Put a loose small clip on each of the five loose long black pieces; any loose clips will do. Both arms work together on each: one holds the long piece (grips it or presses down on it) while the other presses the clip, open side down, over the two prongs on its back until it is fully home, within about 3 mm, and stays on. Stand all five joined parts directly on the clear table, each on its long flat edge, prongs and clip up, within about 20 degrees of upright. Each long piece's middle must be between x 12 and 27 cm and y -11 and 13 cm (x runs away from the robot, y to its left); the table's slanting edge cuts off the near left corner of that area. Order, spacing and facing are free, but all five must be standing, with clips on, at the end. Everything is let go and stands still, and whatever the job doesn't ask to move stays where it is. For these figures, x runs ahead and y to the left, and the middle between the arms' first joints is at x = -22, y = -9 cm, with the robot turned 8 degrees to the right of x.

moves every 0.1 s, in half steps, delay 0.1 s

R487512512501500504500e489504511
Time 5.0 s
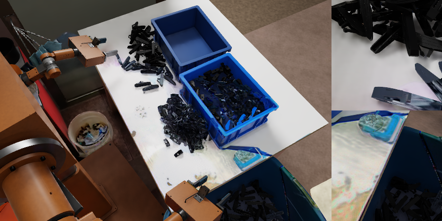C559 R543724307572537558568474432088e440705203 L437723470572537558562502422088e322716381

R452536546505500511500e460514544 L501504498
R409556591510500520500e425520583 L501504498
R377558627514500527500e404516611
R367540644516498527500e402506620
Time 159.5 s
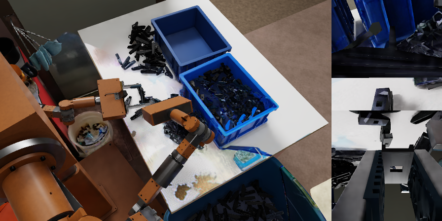C559 R486717392453558566412474460013e481711286 L477722400595516526521526406075e327718382

R474476549486512549500e503480543
R481480536489508536500e503484532
R489486522493504521500e503490520
R496494509498502509500e500496508
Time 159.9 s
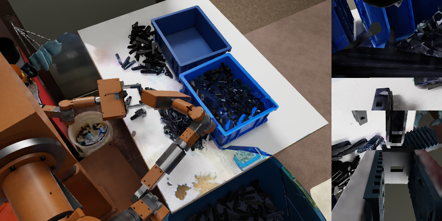C559 R482713400442549565420448469013e482707293 L477722400595516526521526406075e327718382

hold
hold
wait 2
R496504501
R492510502499498498500
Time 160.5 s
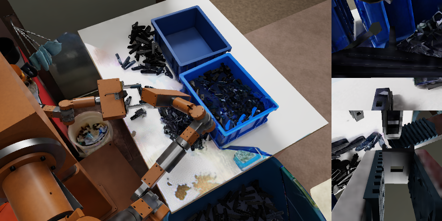C559 R482712401442548566421447469013e482707294 L477722400595516526521526406075e327718382

R493510504
R495508504
R494508502
R494508502
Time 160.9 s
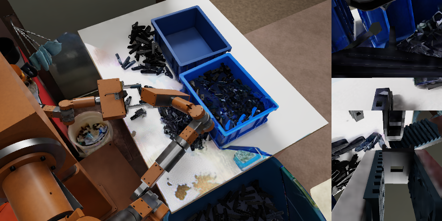C559 R482713401442548566421448469013e482707294 L477722400595516526521526406075e327718382

R494508500
R494508500
R496506501
R496504501
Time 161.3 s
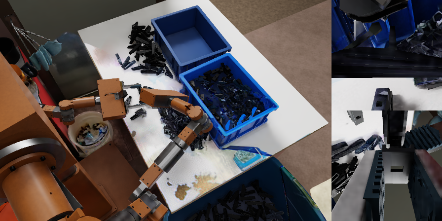C559 R481715402442548566421448469013e481707294 L477722400595516526521526406075e327718382

R494506500
R494508500
R494506502
R494506502
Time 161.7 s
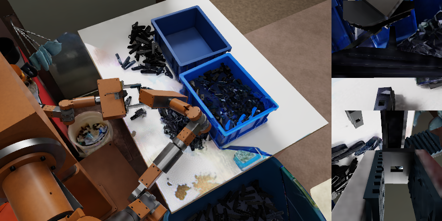C559 R480716402442548566421448469013e480707293 L477722400595516526522526406075e327718382

R494508500
R494508500
R498504501
hold
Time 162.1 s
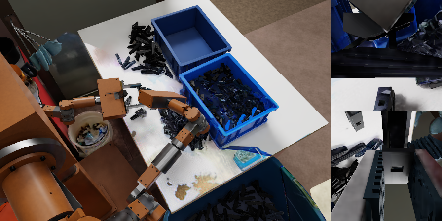C559 R479717402443548566420448469013e479708293 L477722400595516526522525406075e327718382

hold
hold
L500500500500500500514
L500500500500500500514
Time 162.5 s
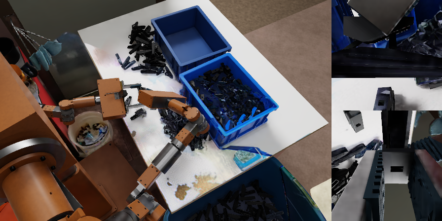C559 R479718402443548566420448469013e479708293 L477722400595516526522525406080e327718382

L500500500502500499508
hold
hold
hold
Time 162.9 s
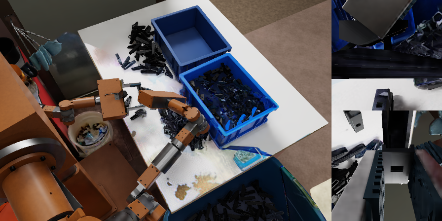C559 R479718402443548566420448469013e479708293 L477722399595516526521526406088e327718383

hold
L496502499498504499500e493500519
L487510499491514498500e477498566
L474518503487526499500e462490620
L461522509486534502500e455476653
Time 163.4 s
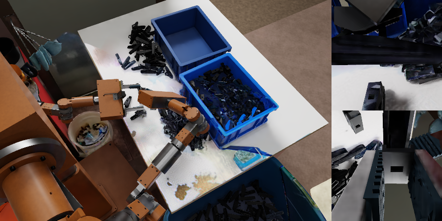C559 R479718402442549566421448469013e479708293 L474724399598516515512519403088e323716395

L453524517485532506500e456462659
L454520523488526509500e464456636
L469512517494518508500e478466589
L488506509499506502500e493484535
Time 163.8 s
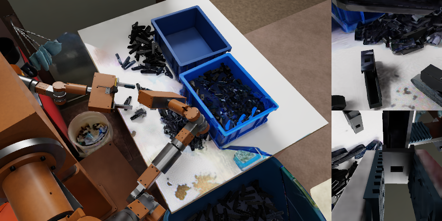C559 R479718402442549566421448469013e479708293 L465729402597522494492510401088e316710419

hold
hold
hold
hold
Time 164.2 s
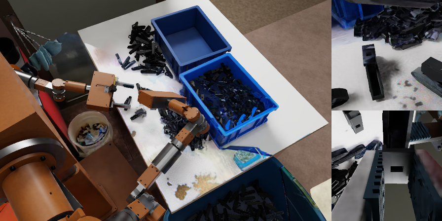C559 R479718402442549566421448469013e479708293 L465729402597522494492509401088e313708422

L490498517499496502500e489494505
L464496566497486505500e461482502
L429492619498474507500e424466496
L396486652499464511500e400450492
L379472657501464512500e392436492
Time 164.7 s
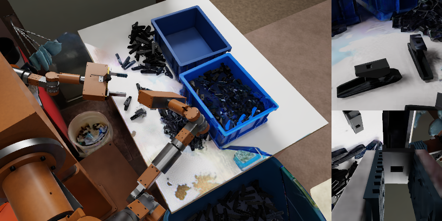C559 R479718402442549566421448469013e479708293 L455726420597525507506507400088e305704422

L374460640503470512500e397428495
L388454613505476511500e410428497
L413458577506482509500e434438501
L449470541504492505500e461460502
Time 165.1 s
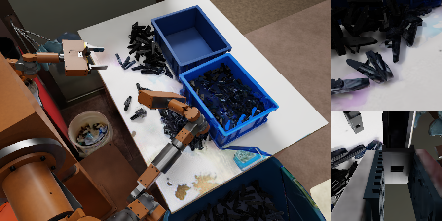C559 R479718402442549566421448469013e479708293 L431717449591531529526511404088e286691421

L481490513e485484500
L497498503
hold
hold
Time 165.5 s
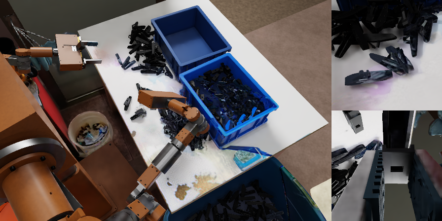C559 R479718402442549566421448469013e479707294 L427715452589533531528513405088e282687421

hold
R487504512499498496500e495498505
R451516542493494483500e493488527
R414528573490490470500e488476549
R395528587493486458500e486468562
R400528581496486454500e486464562
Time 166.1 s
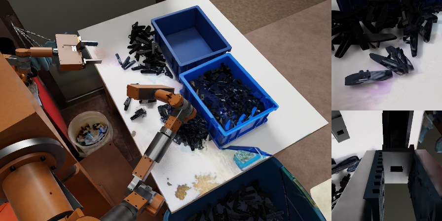C559 R463724415450563559413463466013e477704301 L427715452589533531528513405088e282687421

R421520567499488457500e487468553
R451510542500492471500e493478535
R479502516501496489500e497490513
hold
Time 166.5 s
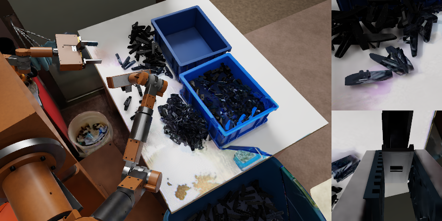C559 R452726424461573557410482461013e474699309 L427715452589533531528513405088e282687421

hold
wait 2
R488518516500498485500e496494509
R465550545506490461500e488482526
R459552548509488456500e486482526
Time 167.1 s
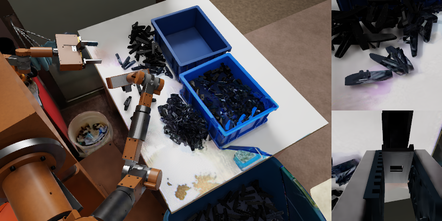C559 R449732429470576557409495459013e474698310 L427715452589533531528513405088e282687421

R477526521504492476500e493490514
R495504504
hold
hold
